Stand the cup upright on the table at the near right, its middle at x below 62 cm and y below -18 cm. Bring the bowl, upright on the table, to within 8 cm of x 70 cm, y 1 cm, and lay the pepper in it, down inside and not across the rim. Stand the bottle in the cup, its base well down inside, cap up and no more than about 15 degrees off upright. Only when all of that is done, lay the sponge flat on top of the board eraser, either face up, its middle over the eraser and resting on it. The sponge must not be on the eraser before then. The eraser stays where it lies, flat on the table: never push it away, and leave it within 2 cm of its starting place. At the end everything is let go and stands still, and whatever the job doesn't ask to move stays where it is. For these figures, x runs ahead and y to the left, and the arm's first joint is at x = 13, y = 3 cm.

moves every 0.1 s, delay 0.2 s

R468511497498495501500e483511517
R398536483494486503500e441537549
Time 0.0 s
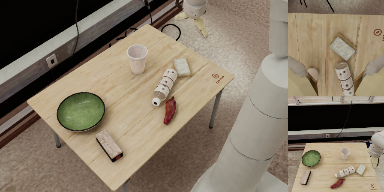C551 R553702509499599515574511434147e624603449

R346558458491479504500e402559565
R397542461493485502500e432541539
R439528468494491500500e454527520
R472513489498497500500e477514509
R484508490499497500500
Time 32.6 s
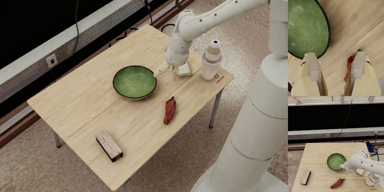C551 R524729460471595494596529493074e617606453

R506520466500503488500e464495506
R508520464501502486500e459494505
R510519468503503486500e457494503
R510516474504502488500e460494501
R510511482504501491500e469495499
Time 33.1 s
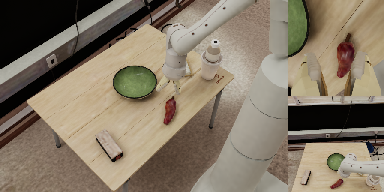C551 R528738446490599495598509485074e604604455

R506506490503501495500e481496498
R502502497e492498499
hold
hold
hold
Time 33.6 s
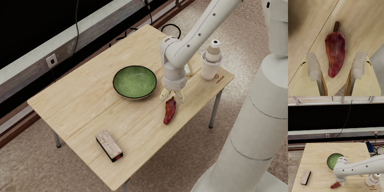C551 R531742439501600500598499482074e592602455

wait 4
R500506500
R500512500
R501516498
R502517498
R502517498
R502515497
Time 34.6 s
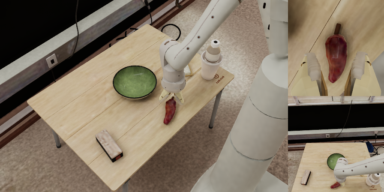C551 R531746440500600501598500483074e590604457

R501515497499500500490
R501516498499500500490
R502511498500500499460
R502505498500500499460
R501501498499500500460
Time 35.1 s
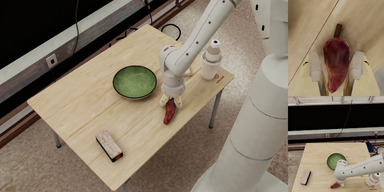C551 R531753440500600500598500483058e586609460

R502501498499500500460
R502501499500500500460
R501501499500500500460
R501497499
R501492499
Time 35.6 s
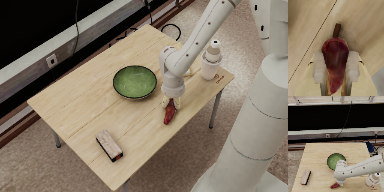C551 R531754439500600500598500483045e586609460

R500479500
R499469501
R486462512
R474459522
R468460528
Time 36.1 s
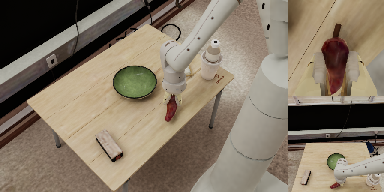C551 R531745439502600499599498483045e590604457

R466464530
R479479518
R493494505
hold
hold
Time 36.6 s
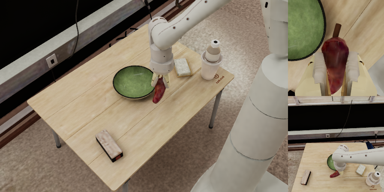C551 R519730450501600500599499483045e590600454

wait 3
R490501507499499500490e492503504
R469506524498495500490e474513512
R449515541498491500490e453523519
R440521550500489500490e441529519
R445521548501489499490e442528514
R463516531501492499490e458520507
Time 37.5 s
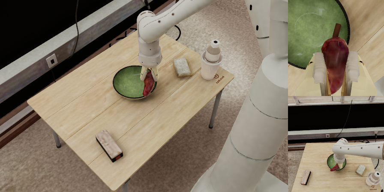C551 R504732463500600499600500493045e580605458

R484509511500497499490e481510503
R497504501
R500502500
hold
hold
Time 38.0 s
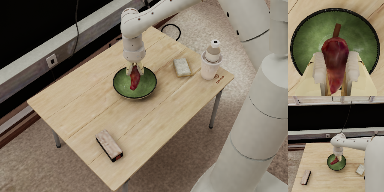C551 R491737474501600500600499502045e565612461

R501502499
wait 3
R500506500
R500512500
R501515500
R501515499
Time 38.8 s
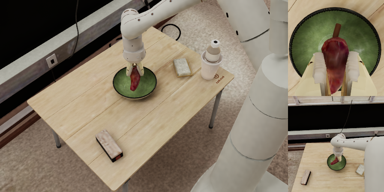C551 R491738474501600500600499502045e565613461

R501515500
R501516500
R501516500
R501509499
R500505499
